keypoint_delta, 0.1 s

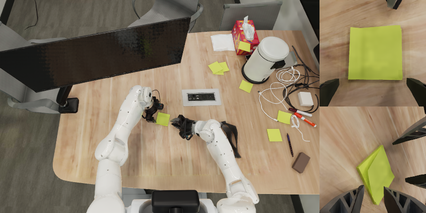R 97 1122 412, -70 60 38, -43 -78 45, 22. L -7 1122 456, 31 95 -7, -22 0 -98, 80. Camera 1164, 1 91 42, 100 -1 0

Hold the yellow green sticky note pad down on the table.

R485505496497496500501503496 L505512495502499499501500499
